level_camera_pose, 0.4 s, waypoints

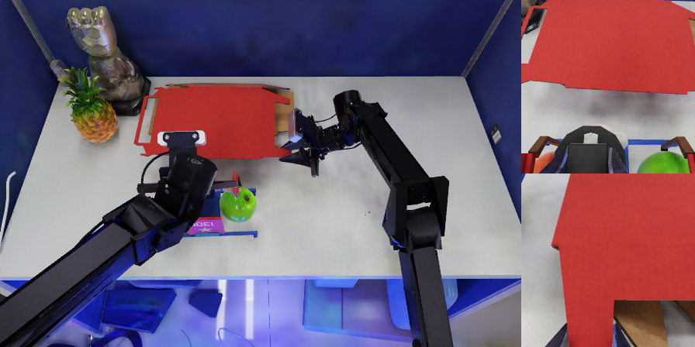R 60 783 533, -87 50 0, 1 1 100, 25. L -127 633 392, -3 60 80, 100 0 4, 24. Camera 846, 0 85 52, 100 0 0
R515696383413550500501501600025 L468658348497560580600500504024

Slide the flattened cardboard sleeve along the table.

R515695384414550500501501600001 L454658348493560580600500509000
